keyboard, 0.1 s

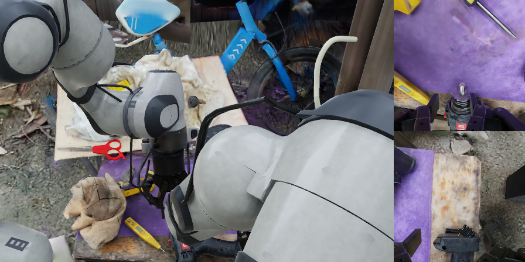R 120 853 569, 25 97 4, 6 3 -100, 88. L -59 866 648, 6 92 -39, 98 2 21, 48. Camera 913, 0 68 74, 100 0 0

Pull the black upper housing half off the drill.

R> f2 L> f2
